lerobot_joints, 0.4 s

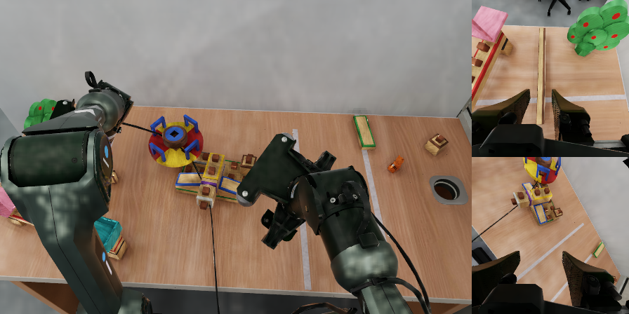R joints 13 51 -38 0 55 -44, 201 -100 156, 44 13 -89, 78 -54 31, 73. L joints 8 104 -62 36 53 -103, 317 312 61, 1 49 -87, 100 0 2, 38. Camera -112 -31 712, 58 3 -81, 6 -100 0
{"right_j1.pos": 13.1, "right_j2.pos": 51.3, "right_j3.pos": -38.2, "right_j4.pos": -0.4, "right_j5.pos": 54.6, "right_j6.pos": -44.3, "right_grip.pos": 73, "left_j1.pos": 8.2, "left_j2.pos": 104.2, "left_j3.pos": -62.2, "left_j4.pos": 36.2, "left_j5.pos": 52.8, "left_j6.pos": -103.2, "left_grip.pos": 38}

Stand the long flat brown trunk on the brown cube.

{"right_j1.pos": 10.9, "right_j2.pos": 51.0, "right_j3.pos": -34.9, "right_j4.pos": -0.4, "right_j5.pos": 51.1, "right_j6.pos": -46.1, "right_grip.pos": 73, "left_j1.pos": 7.9, "left_j2.pos": 104.4, "left_j3.pos": -62.0, "left_j4.pos": 36.7, "left_j5.pos": 52.8, "left_j6.pos": -103.4, "left_grip.pos": 38}
